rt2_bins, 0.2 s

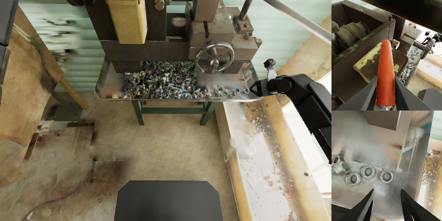R 642 -385 64, 54 15 -83, 26 -97 0, 41. L 689 192 428, 48 -72 -50, -81 -58 5, 25. Base. Camera 218 27 586, 50 -1 -86, 0 -100 1

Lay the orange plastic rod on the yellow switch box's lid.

0 129 129 123 128 129 128 150 134 124 127 127 128 128 230 128 128 128
